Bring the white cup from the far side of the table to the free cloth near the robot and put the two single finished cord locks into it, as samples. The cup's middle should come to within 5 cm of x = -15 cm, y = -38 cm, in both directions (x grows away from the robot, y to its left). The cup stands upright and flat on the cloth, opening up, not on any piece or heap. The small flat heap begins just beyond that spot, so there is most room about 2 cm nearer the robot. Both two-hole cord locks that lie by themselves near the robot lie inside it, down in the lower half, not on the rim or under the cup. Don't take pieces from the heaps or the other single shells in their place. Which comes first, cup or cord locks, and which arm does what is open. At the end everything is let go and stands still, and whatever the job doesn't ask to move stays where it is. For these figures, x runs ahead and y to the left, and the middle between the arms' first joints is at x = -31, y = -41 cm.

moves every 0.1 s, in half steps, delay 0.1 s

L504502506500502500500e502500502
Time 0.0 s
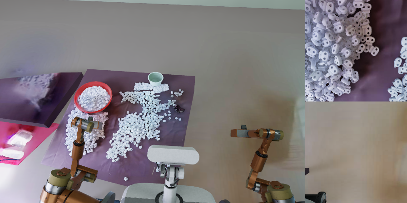C563 R636802346502596529600500492084e640796272 L405803361500597525600502493084e394797290

L515504521502508500500e507498508
L535508542504516500500e515496517
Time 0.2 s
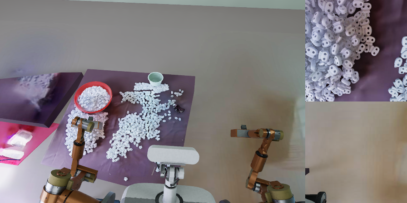C563 R636802346502596529600500492084e640796272 L405803362500597525600502491084e394797291

L554514563506524500500e522494525
L569518578506532502500e528490532
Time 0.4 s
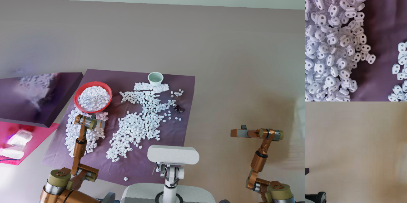C563 R636802346502596529600500492084e640796272 L408804365501597526599503486084e395797292

L584522589508538501500e535488540
L601522600512544501500e539484544
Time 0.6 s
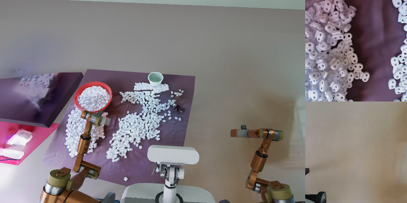C563 R636802346502596529600500492084e640796272 L418807376504596528595505470084e399795297

L611524605512546503500e543480549
L619524606514550505500e548476553
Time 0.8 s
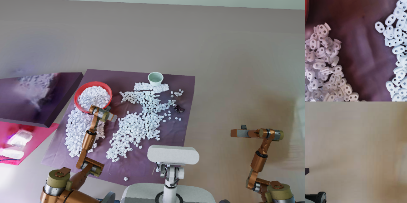C563 R636802346502596529600500492084e640796272 L426809384508595531590507457084e402794300

L627522608518552507500e550472553
L629522606519552509500e552466555
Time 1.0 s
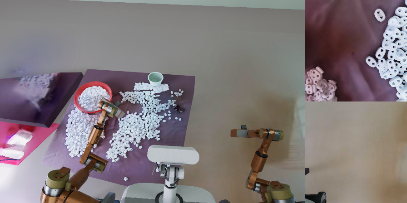C563 R636802346502596529600500492084e640796272 L443813399513593535576513437084e408791307

L629520602521554511500e554462557
L625514596523552513500e554458553
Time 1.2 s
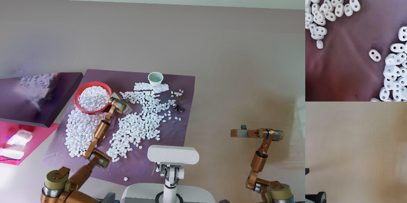C563 R636802346502596529600500492084e640796272 L454816407516592537565519426084e413788312

L616512590523550513500e552456553
L608508587525548514500e549452549
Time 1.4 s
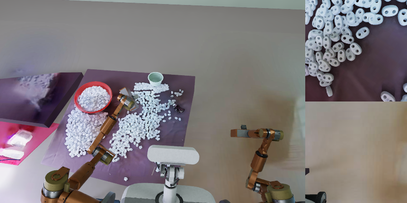C563 R636802346502596529600500492084e640796272 L467818418519589541547529416084e418784317

L596504580525546516500e549452545
L583500573523542516500e547452541
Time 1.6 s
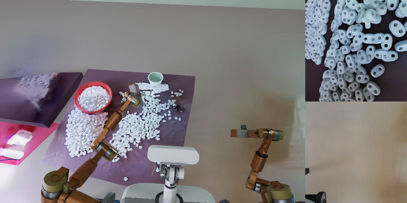C563 R636802346502596529600500492084e640796272 L482820429523586546523542412084e425778324

L569496568523538516500e540452535
L558494560523534516500e536456530
